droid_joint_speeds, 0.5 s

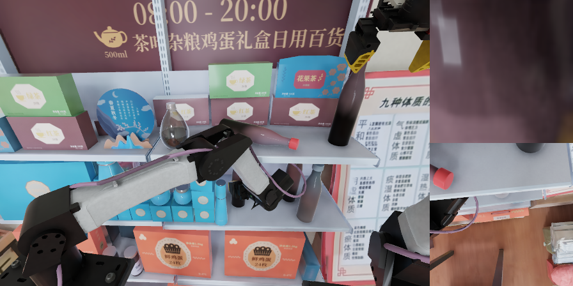R joints -14 77 96 -82 -6 -12, 278 -299 258, 46 -1 -89, -1 -100 0, 94. L joints -48 176 118 -3 -73 -57, 466 -39 -187, 81 53 -26, 53 -84 -5, 60. Camera -152 -37 311, 87 13 -47, 13 -99 -3

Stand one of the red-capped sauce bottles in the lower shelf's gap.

[0.00, 0.00, 0.00, 0.00, 0.00, 0.00, 0.00, -0.01, -0.04, -0.02, 0.05, -0.08, 0.00, 0.09]
